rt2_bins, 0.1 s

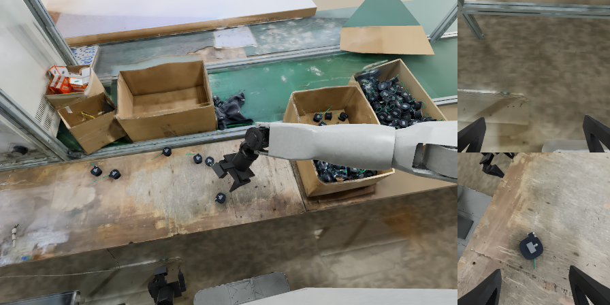R 472 -3 116, -21 53 -82, 93 38 0, 60. L 261 288 -215, 69 0 -72, 1 -100 0, 89. Base. Head -12 58. Camera 167 47 837, 50 -10 -86, -21 -98 -1

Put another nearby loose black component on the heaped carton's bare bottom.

0 127 129 126 128 128 128 83 128 128 128 128 128 128 3 128 128 128 128 128
